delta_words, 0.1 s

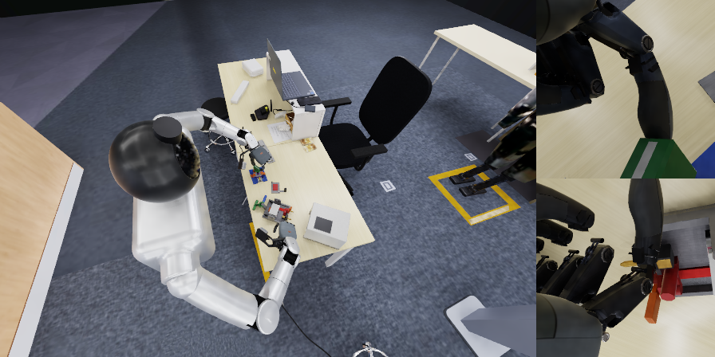R 34 1010 334, -34 94 2, 6 0 100, 38, tips 22 90 51, 6 152 133, -22 87 78, -43 102 82, -63 120 75. L -60 1000 750, -3 100 2, -77 -3 64, 41, tips 20 -58 59, 15 -143 139, -18 -101 59, -38 -117 63, -56 -130 67. Camera 1081, 0 83 56, 100 0 0

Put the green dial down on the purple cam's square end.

R right 0 tipaway 0 open 2t500500500i500500500l500500500 L down 4 near 1 tipaway 0 close 41t500500499i500500500
